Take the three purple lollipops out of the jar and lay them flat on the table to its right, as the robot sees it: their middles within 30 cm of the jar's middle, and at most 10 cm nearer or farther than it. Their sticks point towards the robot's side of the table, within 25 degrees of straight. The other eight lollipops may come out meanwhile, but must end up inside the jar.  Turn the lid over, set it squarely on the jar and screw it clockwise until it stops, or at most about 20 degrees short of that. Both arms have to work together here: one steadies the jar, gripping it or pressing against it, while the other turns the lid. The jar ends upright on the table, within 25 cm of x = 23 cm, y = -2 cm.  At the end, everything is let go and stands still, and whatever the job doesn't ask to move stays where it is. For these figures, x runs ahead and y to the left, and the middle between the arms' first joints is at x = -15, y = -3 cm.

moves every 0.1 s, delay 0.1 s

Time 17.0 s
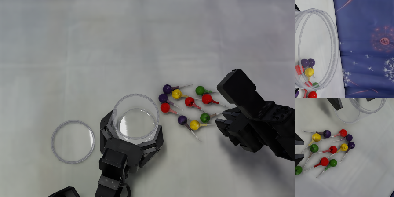C573 R544692296468589531568499573015e617630229 L498701303533517593594501467099e422651208

R503506499498499499500 L499505499
R503506499498500498500 L500504499
R504504499e506491507 L501503499
R504501500e507490505 L501501499
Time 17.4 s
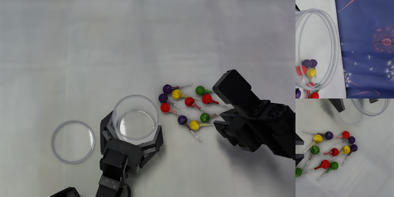C573 R542694295467590528566501575015e617630231 L498702303532518593595501467099e423651208

R508500501
R506500501
R506500501
R506500500
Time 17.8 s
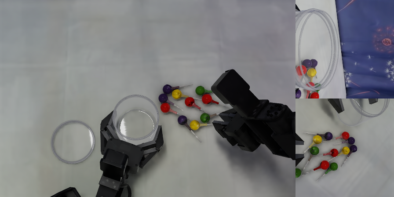C573 R543694295468591528566500575015e618628232 L498702303532518593595501467099e423651208

R504500500
R502501500
hold
hold
